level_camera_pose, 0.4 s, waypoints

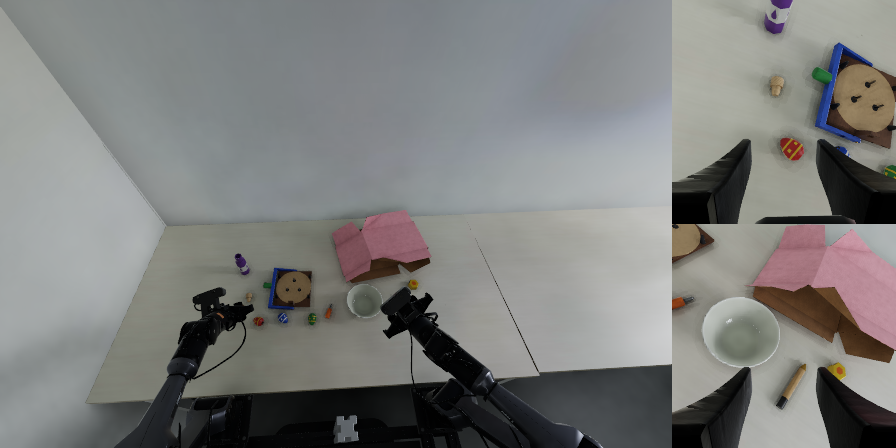R 198 776 327, -19 68 71, 77 -34 54, 48. L -305 827 322, 0 83 55, 94 -19 28, 49. Camera 987, 1 77 64, 100 -2 0
R550694332481568571577466554048 L424707330500583555594481528049

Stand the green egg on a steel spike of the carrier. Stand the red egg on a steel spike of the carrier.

R535697332482575564536444575048 L428718334511596526576475560048
